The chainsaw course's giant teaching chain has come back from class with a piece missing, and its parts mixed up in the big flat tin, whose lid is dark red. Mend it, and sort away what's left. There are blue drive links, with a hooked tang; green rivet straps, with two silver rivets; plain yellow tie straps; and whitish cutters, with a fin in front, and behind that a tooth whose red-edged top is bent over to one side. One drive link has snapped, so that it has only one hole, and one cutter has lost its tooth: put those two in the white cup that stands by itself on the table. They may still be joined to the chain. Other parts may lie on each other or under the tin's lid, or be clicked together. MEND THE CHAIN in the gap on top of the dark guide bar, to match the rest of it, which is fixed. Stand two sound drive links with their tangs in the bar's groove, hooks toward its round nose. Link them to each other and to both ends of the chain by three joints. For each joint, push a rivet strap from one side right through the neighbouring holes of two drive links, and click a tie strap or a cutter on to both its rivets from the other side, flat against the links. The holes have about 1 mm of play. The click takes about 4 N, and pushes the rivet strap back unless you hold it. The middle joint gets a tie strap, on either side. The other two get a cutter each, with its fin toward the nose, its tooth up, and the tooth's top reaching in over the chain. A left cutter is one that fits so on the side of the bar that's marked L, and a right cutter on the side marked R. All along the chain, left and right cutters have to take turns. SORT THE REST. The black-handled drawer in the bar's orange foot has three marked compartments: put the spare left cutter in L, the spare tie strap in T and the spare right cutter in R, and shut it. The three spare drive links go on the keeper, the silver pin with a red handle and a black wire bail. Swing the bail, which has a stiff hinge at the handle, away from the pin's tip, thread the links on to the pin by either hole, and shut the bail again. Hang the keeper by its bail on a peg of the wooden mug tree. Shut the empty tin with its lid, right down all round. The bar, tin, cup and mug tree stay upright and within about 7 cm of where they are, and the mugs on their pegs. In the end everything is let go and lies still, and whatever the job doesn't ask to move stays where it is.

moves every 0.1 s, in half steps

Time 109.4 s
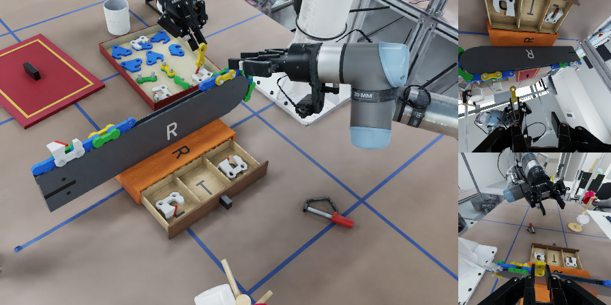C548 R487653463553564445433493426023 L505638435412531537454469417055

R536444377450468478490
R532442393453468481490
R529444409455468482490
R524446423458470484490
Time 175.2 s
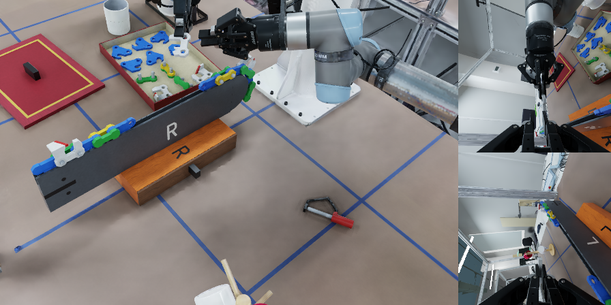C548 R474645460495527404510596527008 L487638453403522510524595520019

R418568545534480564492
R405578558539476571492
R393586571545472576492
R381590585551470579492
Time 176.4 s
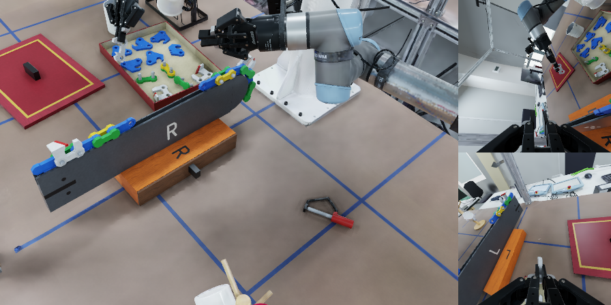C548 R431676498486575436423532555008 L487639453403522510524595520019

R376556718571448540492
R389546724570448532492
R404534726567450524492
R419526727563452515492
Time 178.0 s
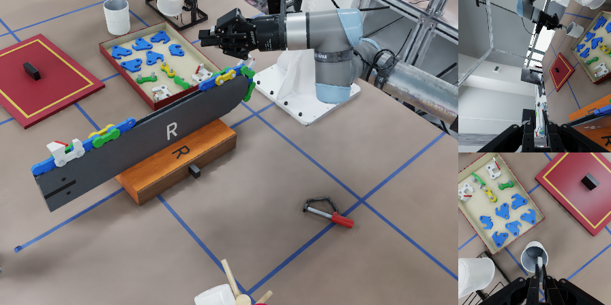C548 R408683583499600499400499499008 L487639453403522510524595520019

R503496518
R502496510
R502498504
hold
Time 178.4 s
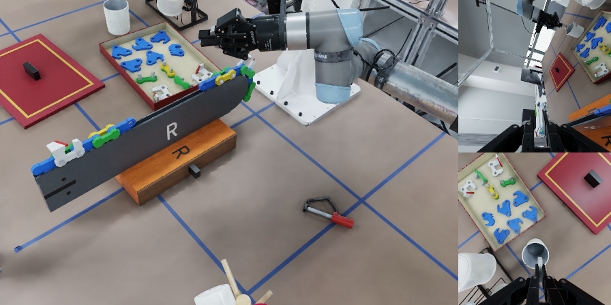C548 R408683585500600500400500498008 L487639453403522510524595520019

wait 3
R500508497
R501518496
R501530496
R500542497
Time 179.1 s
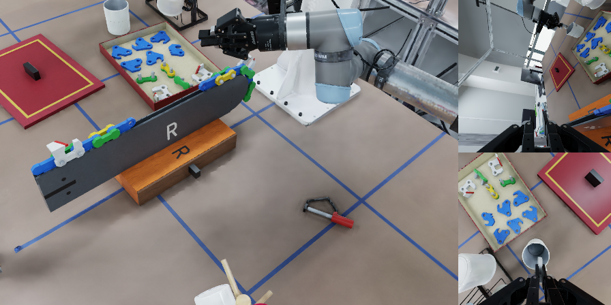C548 R409685585500600500400500498008 L487639453403522510524595520019

R500538497
R498540499
R498542499
R498538499
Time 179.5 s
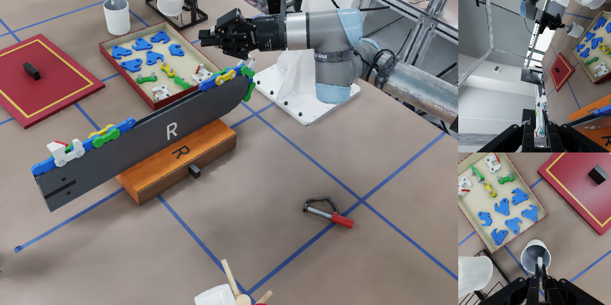C548 R409689585500600500400500498008 L487639453403522510524595520019

R500542500
R500544500
R500538500
R498540499
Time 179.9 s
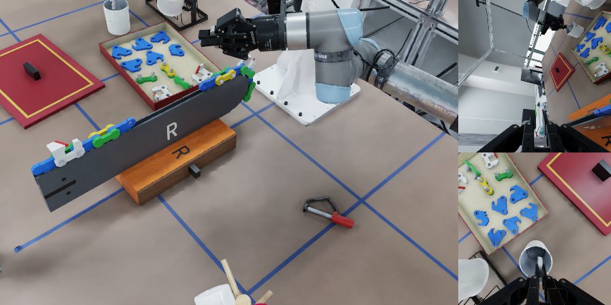C548 R409694585500600500400500498008 L487639453403522510524595520019

R500542497
R500538497
R500542497
R498544499
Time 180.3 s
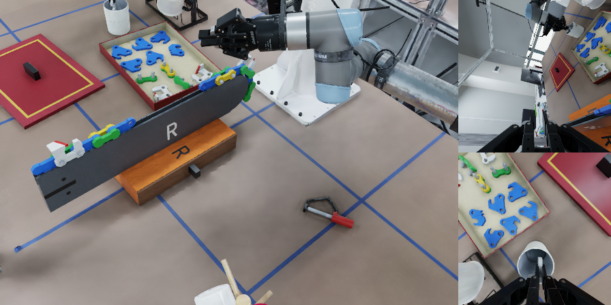C548 R409698585500600500400500498008 L487639453403522510524595520019

R498538499
R500540500
R500542500
R501538498
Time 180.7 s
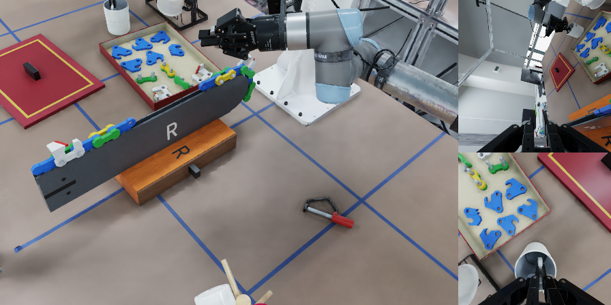C548 R409703585500600500400500498008 L487639453403522510524595520019

R500534497
R500528497
R498522499
R498518499
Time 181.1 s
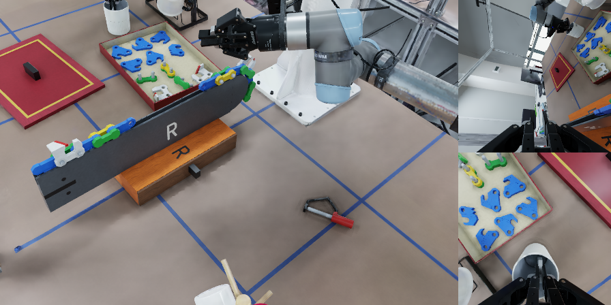C548 R409706585500600500400500498008 L487639453403522510524595520019

R498516499
R500512500
R501510498
R501508498
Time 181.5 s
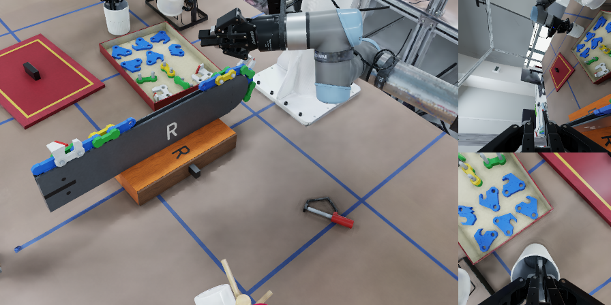C548 R409708585500600500400500498008 L487639453403522510524595520019

R500506497
R500506497
R498504499500500500514
R498504499500500500507
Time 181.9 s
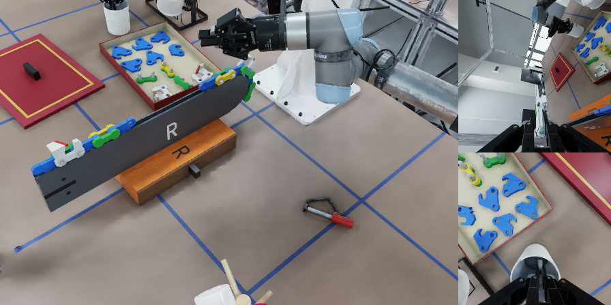C548 R409708585500600500400500498008 L487639453403522510524595520019

R500502500500500500507
R500502500500500500507
hold
hold
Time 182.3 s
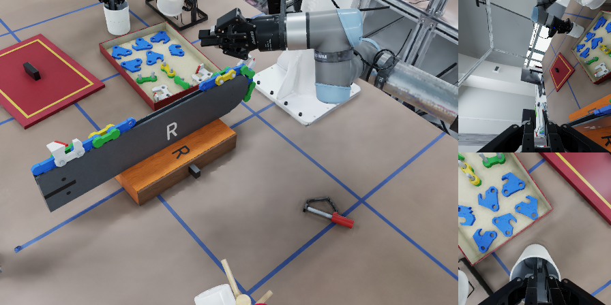C548 R409709584500600500400500498015 L487639453403522510524595520019

hold
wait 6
R500482500
R500466500
R500450500
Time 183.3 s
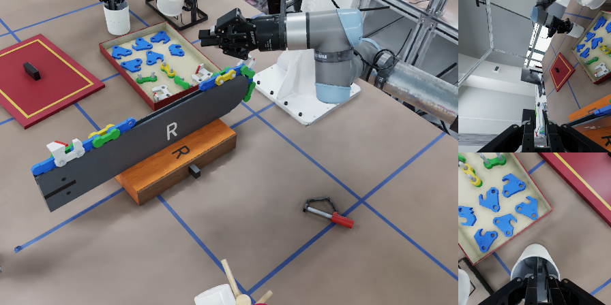C548 R409707584500600500400500498015 L487639453403522510524595520019

R500440500
R500432500
R500428500
R502398501
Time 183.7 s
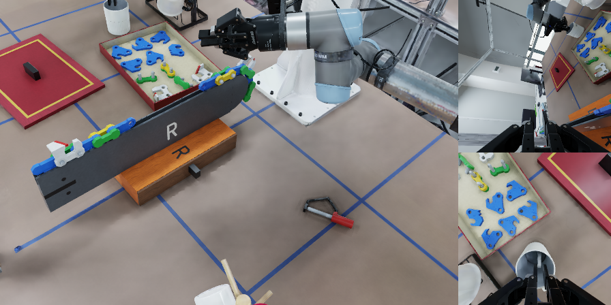C548 R409700584500600500400500498015 L487639453403522510524595520019

R500368503
R500344503
R500330503
R502362501500500500540
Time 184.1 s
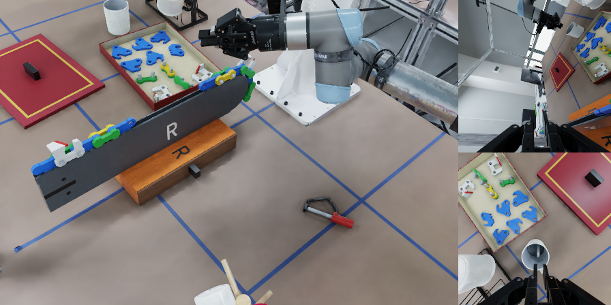C548 R408682584500600500400500498015 L487639453403522510524595520019

R502398501500500500540
R502438501500500500540
R502466501500500500540
R502484501500500500540
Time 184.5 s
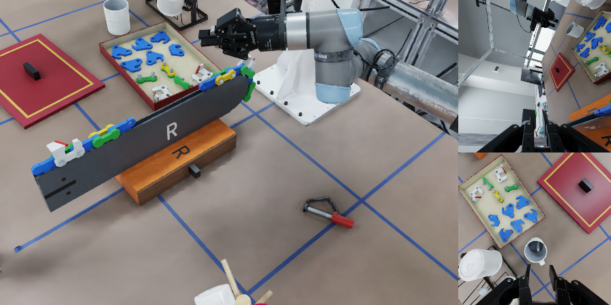C548 R409673585500600500400500498047 L487639453403522510524595520019

R500492500500500500538
R500496500500502500524
R500500500500502500523
R500502500500500500517
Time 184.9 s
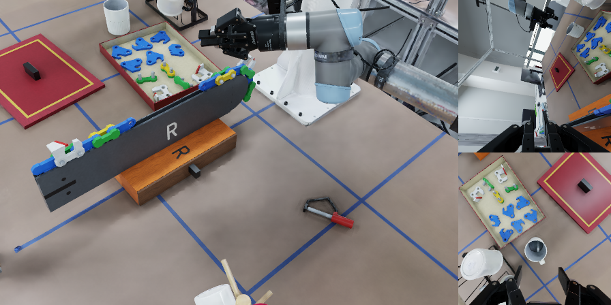C548 R409671585500600500400500498072 L487639453403522510524595520019

R500504500500500500505
hold
hold
hold
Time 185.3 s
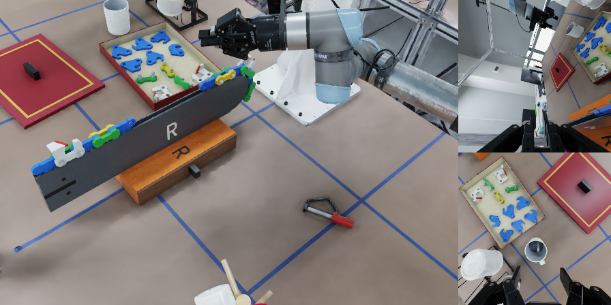C548 R409672584500600500400500498078 L487639453403522510524595520019

hold
hold
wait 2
R501502498502504501500
R504504495502508501500
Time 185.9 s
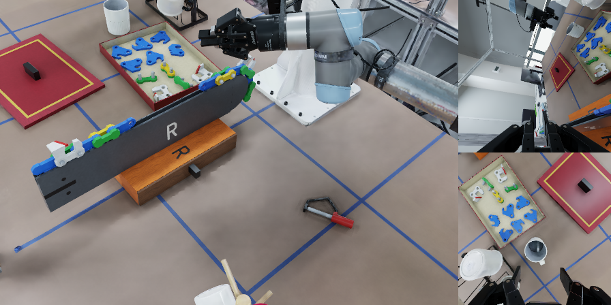C548 R409672585500600500400500499078 L487639453403522510524595520019

R507510492503512503500
R509514487503518503500
R513518482505522504500
R514522478505526504500
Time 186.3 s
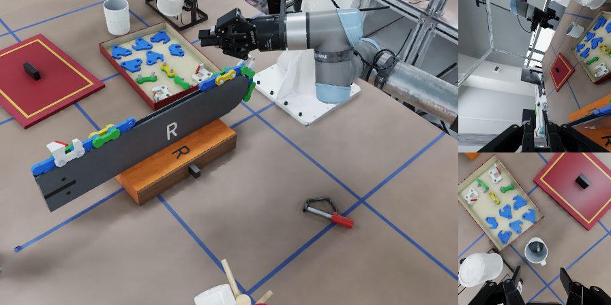C548 R409674584499600502400499506078 L487639453403522510524595520019

R517528475506532505500
R522532472505536507500
R525536469506540508500
R529540467505544510500
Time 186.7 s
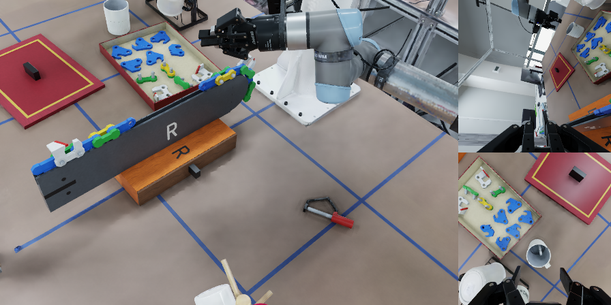C548 R412678581497600505402496520078 L487639453403522510524595520019

R533544465505548510500
R538546462504550511500
R543548460502552513500
R547550459501554514500
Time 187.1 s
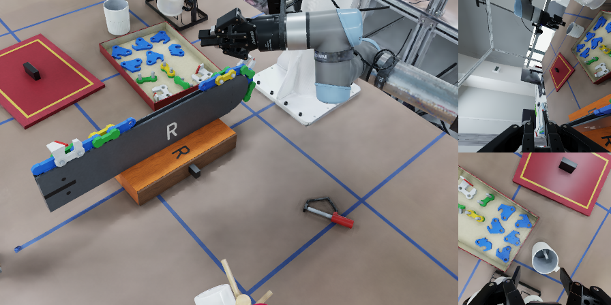C548 R416683577493599508409491540078 L487639453403522510524595520019

R551552457501556514500
R557554456498558514500
R562554456495560514500
R568554456495560514500
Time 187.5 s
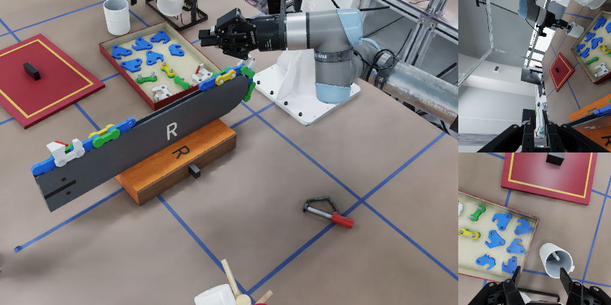C548 R422690572489599510422486560078 L487639453403522510524595520019

R572554457493560515500
R576552458491560513500
R581552459489560512500
R582550460487560512500
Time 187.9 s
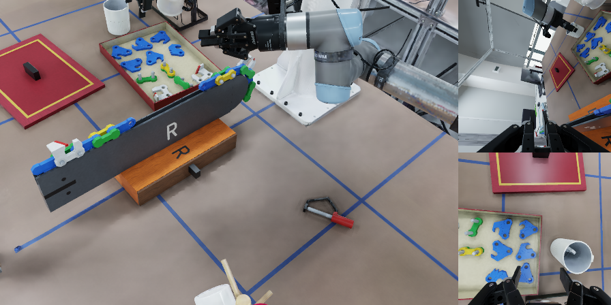C548 R431697567486599510440484579078 L487639453403522510524595520019

R585548463485558511500
R587546464486556509500
R589544468485556508500
R590540470485554508500
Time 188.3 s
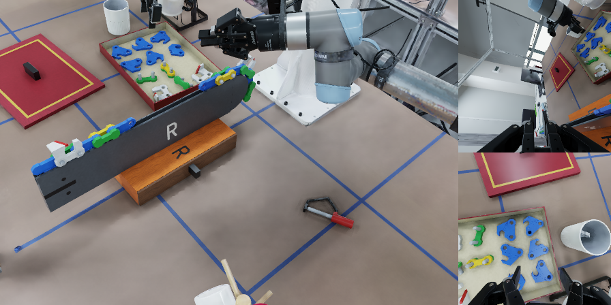C548 R441702562484598507461487591078 L487638453403522510524595520019

R589538474485552505500
R586534477485548505500
R582530479485546502500
R578528480485542502500
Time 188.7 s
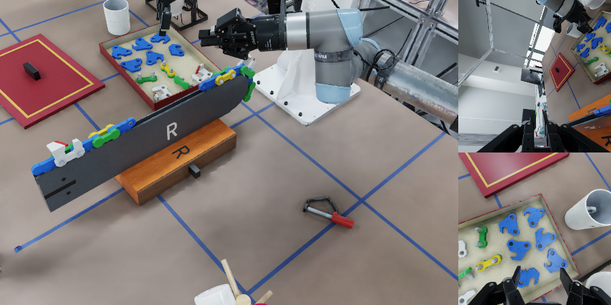C548 R452707560483598505481492598078 L487639453403522510524595520019

R573524484486538501500
R567520487489534501500
R560516489489530501500
R550514491492526501500
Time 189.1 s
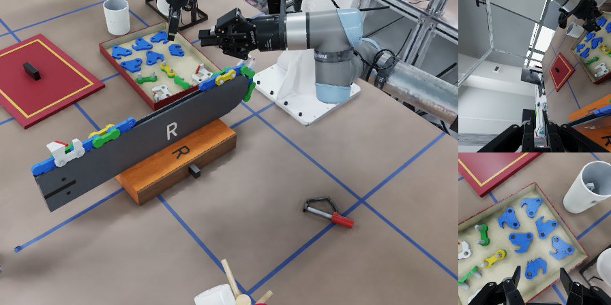C548 R459709558483598502495497600078 L487639453403522510524595520019

R539510494493520499500
R529506494494514500500
R520504496496510499500
R511502496
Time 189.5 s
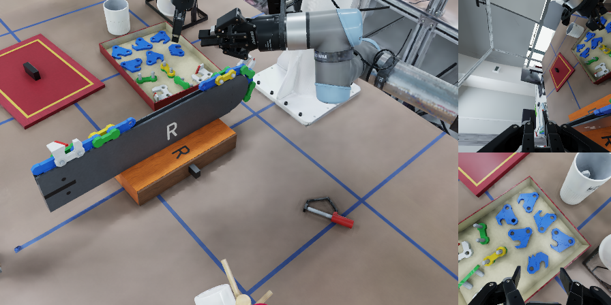C548 R463710558483598501503500600078 L487639453403522510524595520019

R507500498
R504500498
hold
hold
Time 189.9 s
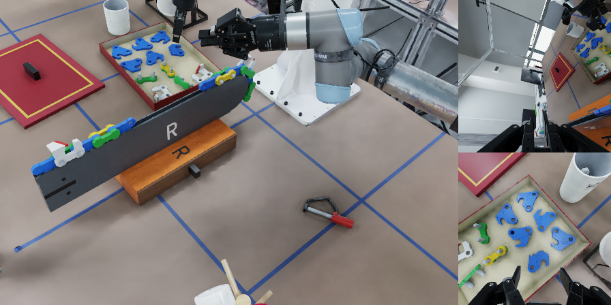C548 R464710557483599500504500600078 L487639453403522510524595520019

hold
hold
R498512499502498501484 L500500500510498495500
R497524500502498501484 L500498500519498490500
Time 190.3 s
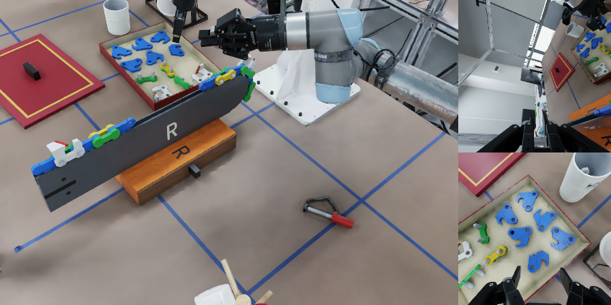C548 R464711557483599500505500600078 L487639453403522510524595520019

R496534499502498501484 L500496500527498487500
R496542499 L500494497534498482500
R496544499500500500493 L500494497540496479500
R496542499 L500494497538496480500
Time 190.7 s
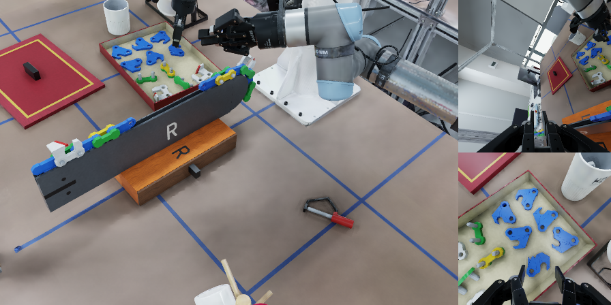C548 R463715558482598501504500600062 L487638453404527512530590532019

R496538499 L498494496544496477511
R496534499 L498492496548496475511
R496528499 L498492496551494472511
R496526499 L498490496553492469511
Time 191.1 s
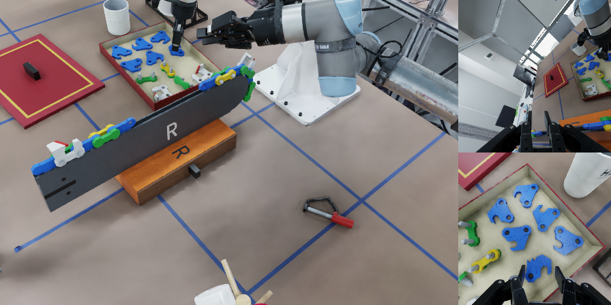C548 R463720558483598501504500600062 L487638453408535517538577550029

R497522497 L498490496554492468500
R497520497 L497488497556490466500
R497516497 L497488497556488464500
R497514497 L498488499556488464500
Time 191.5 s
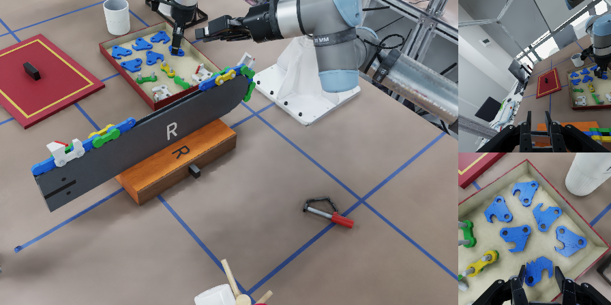C548 R463722558483598501504500600062 L486637452412542522545561566030

R497512497 L498490499554486462500
R497510497 L500490497554484462500
R498508499 L500490497553484461500
R498506499 L498488496550482461500
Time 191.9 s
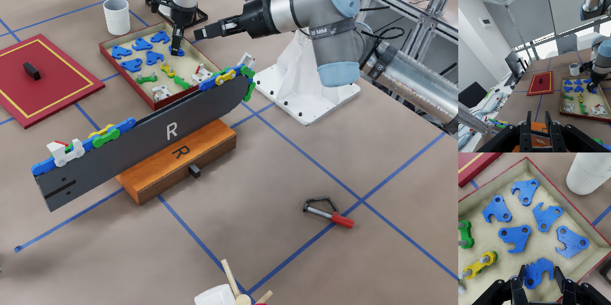C548 R462724558483598501504500600062 L486636452418551528548533581030

R498504499 L498488496550482461500
L497488497548480460500
R500500497500500500460 L498490499538484469500
R500500497500500500460 L498494499524488479500
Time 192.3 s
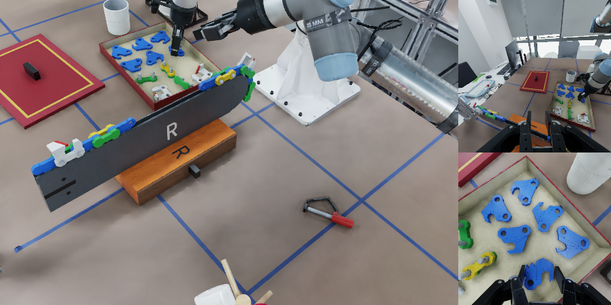C548 R462724557483598501504500600062 L486634452425557533545509589030

R500500497500500500460 L500498497513494488500
L500498497507496492500
R500500500500500500460
R499500502500500500460
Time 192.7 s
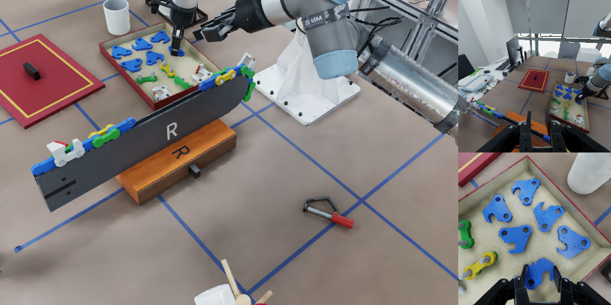C548 R462724557483598501504500600053 L486634452427559534544503590030

R499500502500500500460
hold
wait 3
R502488501 L499498502508496494500
R504480501 L499498502516492485500
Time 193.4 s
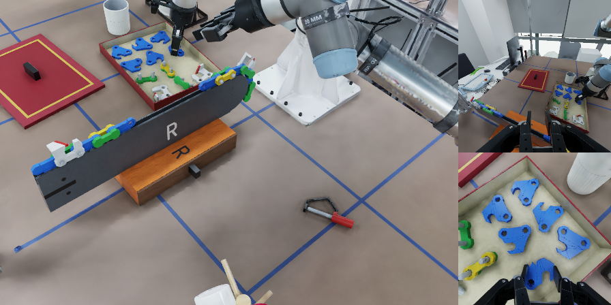C548 R462724557483598501504500600053 L486634452427559534543502590030

R506472500 L500496500521490482500
R507468498 L498498499524488476500
R508466499 L498498499524488476500
R508468499 L498498499524486476500
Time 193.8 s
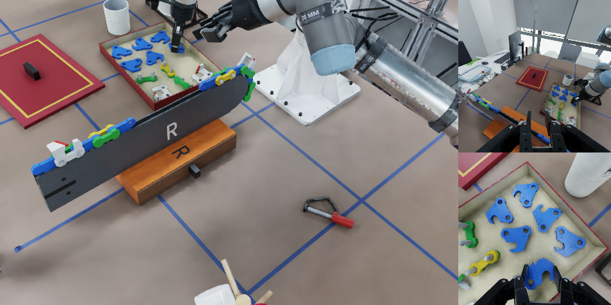C548 R462721557483598501504500600053 L486633452430562536539491592030

R507470498 L498498499523488477500
R507472498 L500500497520488477500
R507474498 L500500497517490480500
R507476498 L500500497516490482500
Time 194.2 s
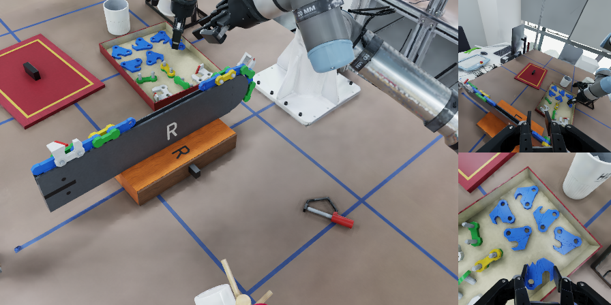C548 R463718557483598501504500600053 L486633452434565538533480592030

R507478498 L498500499514490483500
R506480500 L498500499513490485500
R506482500 L498500499512492486500
R504486498 L498500499511494488500
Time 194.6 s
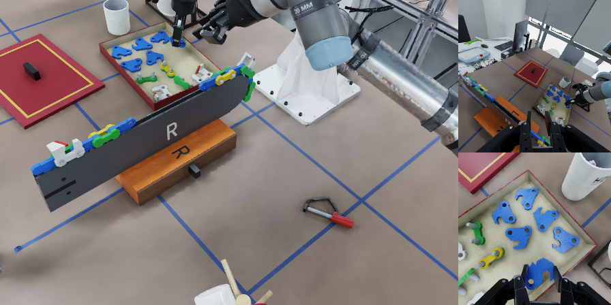C548 R463715557483598501504500600053 L486632452437567540528471592030

R504486498 L498502499509494489500
R504488498 L498502499508494491500
R504488498 L498502499508494491500
R504488498 L500502500507496492500
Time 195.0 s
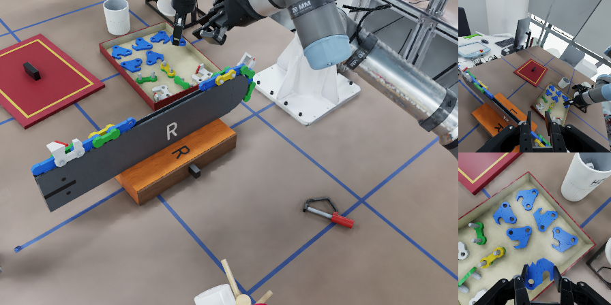C548 R464714557483598501504500600053 L486632452439568541524467591030

R504488498 L500502500507496492500
R504490498 L500502500507496492500
R504490498 L498502499507496492500
R504490498 L498502499505496491500
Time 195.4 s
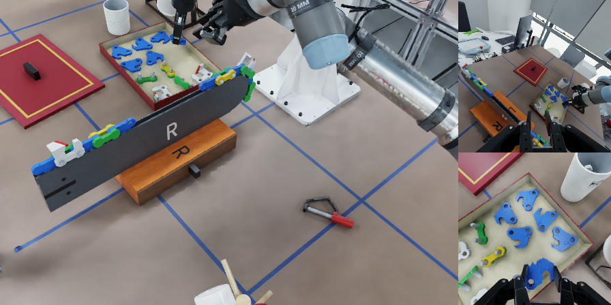C548 R464713557483598501504500600053 L486632452440568542522464591030

R504490498 L500500497505496491500
R504490498 L500500497505496491500
R503490500 L500500497507496492500
R503490500 L498502499507496492500
